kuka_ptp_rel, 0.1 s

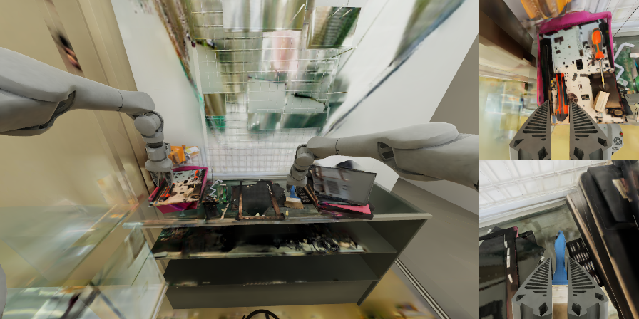R joints 49 -36 -122 -63 151 -32 -43, 739 -295 38, 40 -12 -91, -29 -96 -1, 38. L joints -79 35 151 -60 -149 66 24, 626 420 176, 20 18 -96, 7 -98 -17, 47. Base. Camera 52 26 572, 91 1 -41, 0 -100 -2

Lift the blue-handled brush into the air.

R: PTP_REL {A1 -0.20, A2 0.11, A3 -0.01, A4 0.14, A5 -0.06, A6 0.15, A7 0.10}
R: GRIP(38.2)
L: GRIP(48.3)
